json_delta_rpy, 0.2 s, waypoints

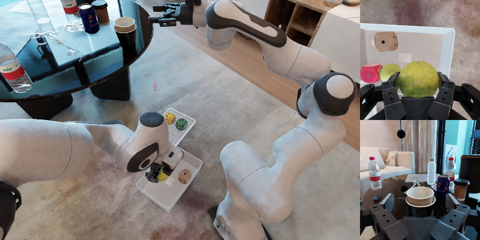R 635 -256 573, 50 86 -5, 87 -50 0, 85. L 222 -108 153, 0 -2 -100, -56 83 -1, 58. Camera -200 -7 973, 60 -26 -76, -40 -92 0

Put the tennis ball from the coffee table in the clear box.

{"right": {"position": {"x": 0.2, "y": -0.2, "z": 0.2}, "rotation": {"roll": -0.4, "pitch": 0.3, "yaw": 0.1}, "grip": 1.00}, "left": {"position": {"x": -8.0, "y": -8.5, "z": -8.0}, "rotation": {"roll": 0.9, "pitch": 0.0, "yaw": -2.6}, "grip": 0.21}}
